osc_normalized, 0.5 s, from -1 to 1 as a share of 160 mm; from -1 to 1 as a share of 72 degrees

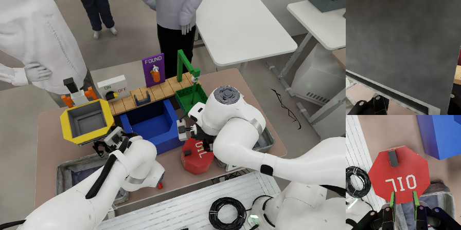R 331 -170 194, 2 6 -100, 99 -15 1, 32. L 511 245 183, 79 61 -5, 61 -79 0, 56. Camera 53 45 988, 48 -15 -86, -29 -96 0

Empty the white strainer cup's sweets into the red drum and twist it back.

[0.003, -0.172, 0.054, 0.086, -0.008, -0.045, 0.28, 0.007, -0.009, -0.005, 0.001, -0.002, 0.101, 0.63]
